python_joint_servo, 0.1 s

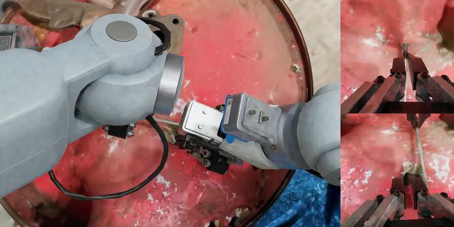R joints 2 86 -81 92 76 -24 20, 306 298 25, 14 68 -72, 98 -20 0, 9. L joints 159 14 -93 -118 -166 -39 -57, 346 376 41, 15 21 -97, 97 -20 11, 7. Camera 145 201 701, 29 16 -94, 4 -99 -15
right.servo_j([0.038, 1.494, -1.417, 1.613, 1.328, -0.416, 0.346])
right.gripper.move(0.009)
left.servo_j([2.781, 0.238, -1.624, -2.052, -2.902, -0.681, -0.992])
left.gripper.move(0.007)

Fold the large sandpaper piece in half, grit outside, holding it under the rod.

right.gripper.move(0.000)
left.servo_j([2.829, 0.254, -1.669, -2.060, -2.907, -0.698, -1.002])
left.gripper.move(0.000)
